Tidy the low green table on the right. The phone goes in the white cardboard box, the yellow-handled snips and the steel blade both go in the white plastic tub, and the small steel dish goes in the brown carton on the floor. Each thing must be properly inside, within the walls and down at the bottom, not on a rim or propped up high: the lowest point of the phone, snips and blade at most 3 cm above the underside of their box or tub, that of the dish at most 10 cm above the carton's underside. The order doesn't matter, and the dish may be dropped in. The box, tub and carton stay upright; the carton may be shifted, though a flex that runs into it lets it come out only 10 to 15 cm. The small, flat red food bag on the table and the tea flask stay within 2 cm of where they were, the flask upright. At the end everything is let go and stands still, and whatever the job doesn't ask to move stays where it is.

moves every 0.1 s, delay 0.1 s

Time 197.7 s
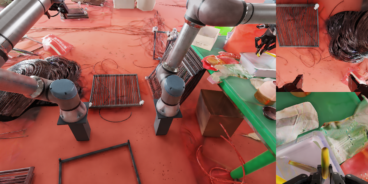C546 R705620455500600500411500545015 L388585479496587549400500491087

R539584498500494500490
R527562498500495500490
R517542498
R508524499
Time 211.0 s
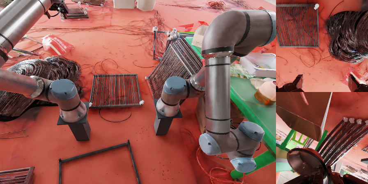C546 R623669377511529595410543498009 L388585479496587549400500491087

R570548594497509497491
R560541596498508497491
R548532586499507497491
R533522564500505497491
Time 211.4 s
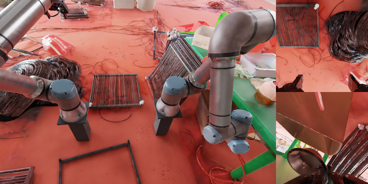C546 R641680399519531593411545503009 L388585479496587549400500491087

R519512541500503498491
R510506522
R505503511
R502501505
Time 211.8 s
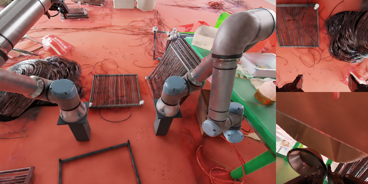C546 R645683409522531593411546505009 L388585479496587549400500491087

R501501502
hold
hold
hold
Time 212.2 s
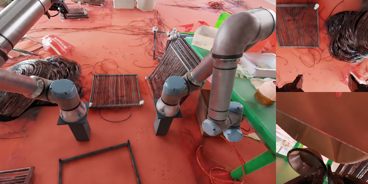C546 R646684409522531593412546506009 L388585479496587549400500491087

hold
R500500500500500500531
R500500500500500500531
R500500500500500500531
R500500500500500500531
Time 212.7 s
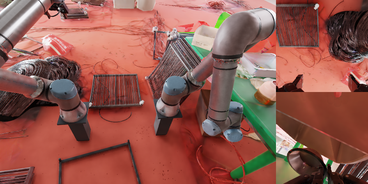C546 R646684409522531593411546506024 L388585479496587549400500491087

R500500500500500500523
R500500500500500500509
hold
hold
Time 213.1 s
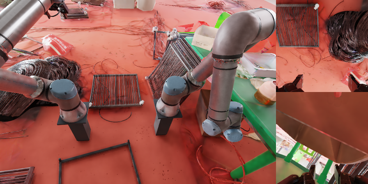C546 R646684409522531593411546506040 L388585479496587549400500491087

hold
hold
hold
hold
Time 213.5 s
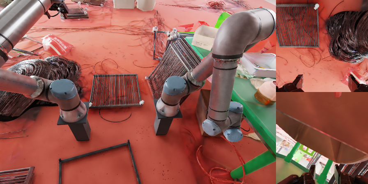C546 R645684409522530593411546506040 L388585479496587549400500491087

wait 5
R496497489
R483489464500497502500
R463476430501495503500
R439459400502491504500
R445462414502493503500
R428450407503491503500
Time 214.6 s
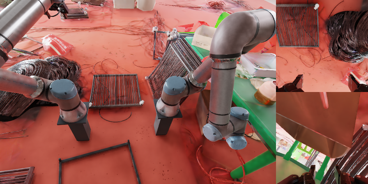C546 R634677390516530594410543501040 L388585479496587549400500491087

R421444413504491502500
R436454433503493501500
R444460447503494500500
R463473467502497500500
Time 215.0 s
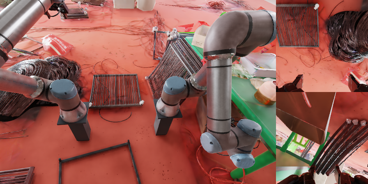C546 R620666374510527596409542497040 L388585479496587549400500491087

R478483481
R488491490
R494495495
R497498497
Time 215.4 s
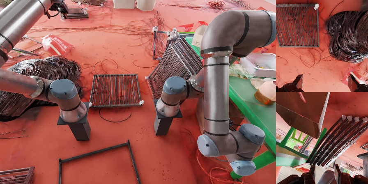C546 R614663369509526596409542497040 L388585479496587549400500491087

R499499498
hold
hold
hold
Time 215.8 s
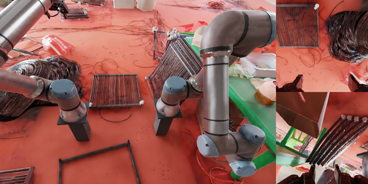C546 R614662369509526596409542497040 L388585479496587549400500491087

hold
hold
hold
hold
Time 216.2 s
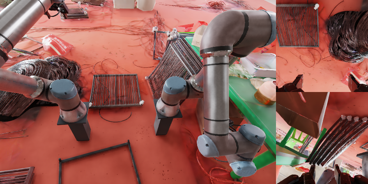C546 R614662369509526596409542496040 L388585479496587549400500491087

hold
hold
hold
hold
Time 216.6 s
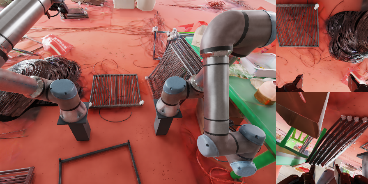C546 R614662369509527596409542496040 L388585479496587549400500491087

hold
hold
hold
hold
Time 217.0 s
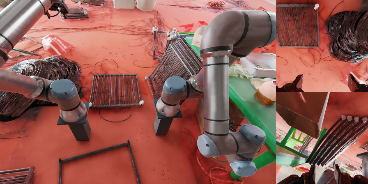C546 R614662369509527596409542496040 L388585479496587549400500491087

done
